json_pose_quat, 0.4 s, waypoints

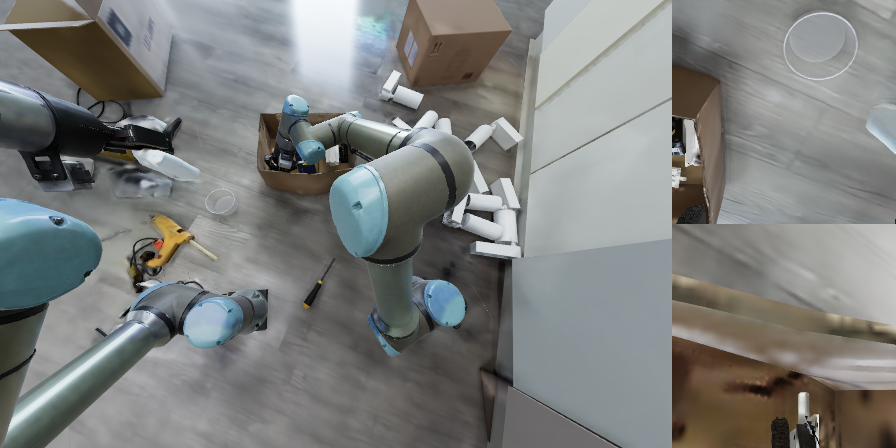R 530 194 54, -16 42 -90, 3 91 42, 5. L 372 367 423, 46 1 -89, -2 100 1, 88. Camera 76 6 771, 29 -6 -96, -7 -100 4
{"right": {"position": [0.530, 0.194, 0.054], "rotation": [0.082, 0.002, -0.973, -0.213], "gripper": 0.005}, "left": {"position": [0.372, 0.367, 0.423], "rotation": [0.239, -0.007, 0.971, 0.006], "gripper": 0.088}}

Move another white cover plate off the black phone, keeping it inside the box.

{"right": {"position": [0.529, 0.194, 0.053], "rotation": [0.082, 0.003, -0.973, -0.217], "gripper": 0.036}}
